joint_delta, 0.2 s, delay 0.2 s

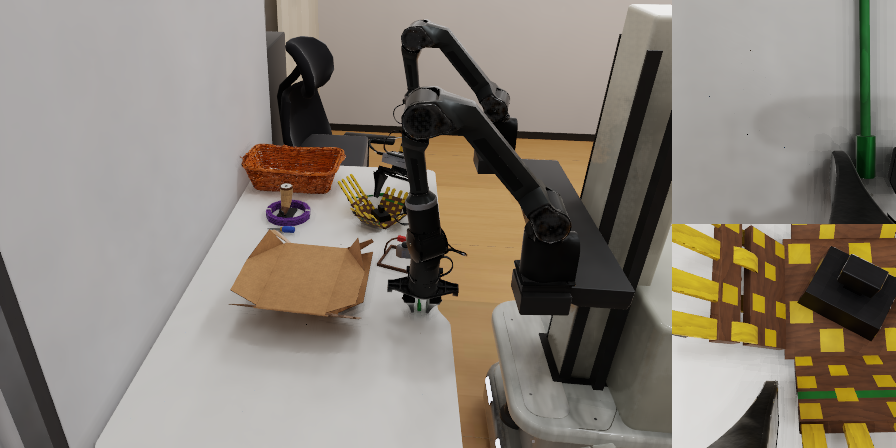R joints -12 134 -32 -60 -38 -18, 265 -252 38, 28 46 -84, 86 -50 1, 99. L joints -4 132 -29 61 -24 24, 196 211 14, -1 -34 -94, -100 1 0, 25. Camera 276 1183 758, 9 -87 -49, -99 -11 0

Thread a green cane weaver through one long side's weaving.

R502498504509502495460 L499506499486497512499
